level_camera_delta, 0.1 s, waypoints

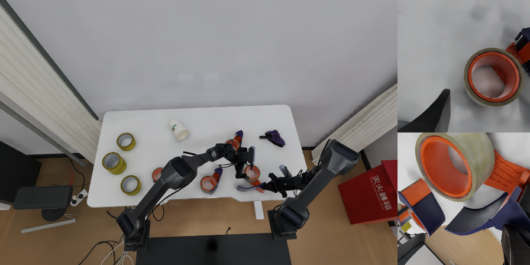R 314 1105 281, -68 73 8, 56 59 -58, 0. L 225 1062 373, 60 80 -9, -14 -1 -99, 106. Camera 1180, -2 88 47, 100 2 0

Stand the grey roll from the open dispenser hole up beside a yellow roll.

R517515498497501489500 L506514505499499500504
